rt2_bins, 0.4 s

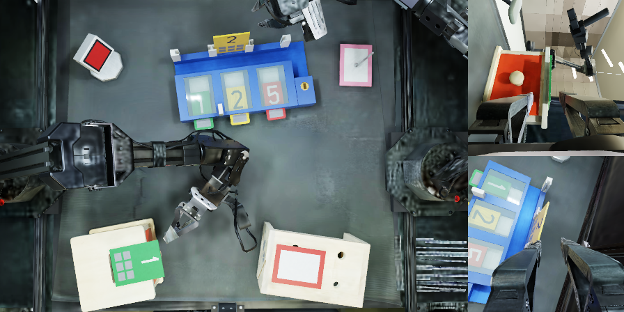R 290 -63 202, -8 70 -71, 87 40 30, 21. L -129 117 105, -80 59 -2, -4 -2 100, 30. Camera -1 1 853, 5 -2 -100, 0 -100 2

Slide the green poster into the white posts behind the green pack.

0 128 128 128 128 128 128 167 122 132 128 129 129 127 136
